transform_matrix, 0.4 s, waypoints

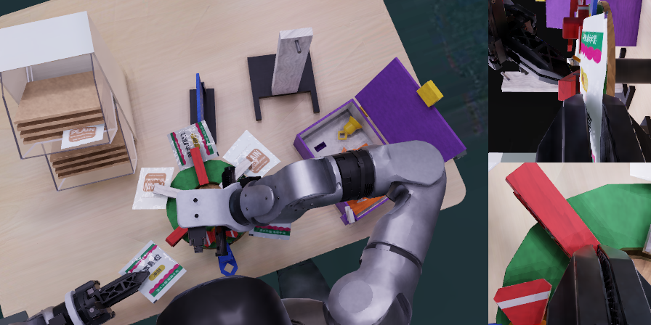R 198 11 126, 18 63 -75, 97 -26 2, 0. L 142 113 111, 16 -99 -1, -1 1 -100, 3. Camera 93 -26 968, 19 -7 -98, -34 -94 0
right matrix: 0.182 0.967 0.180 0.198 0.732 -0.256 0.631 0.011 0.657 0.017 -0.754 0.126; gripper: 0.000
left matrix: -0.988 -0.006 0.157 0.142 -0.158 0.006 -0.987 0.113 0.005 -1.000 -0.007 0.111; gripper: 0.003

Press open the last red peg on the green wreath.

right matrix: 0.195 0.969 0.151 0.191 0.746 -0.247 0.619 0.008 0.637 -0.008 -0.771 0.119
left matrix: -0.987 -0.014 0.159 0.151 -0.159 0.007 -0.987 0.107 0.012 -1.000 -0.009 0.111; gripper: 0.000
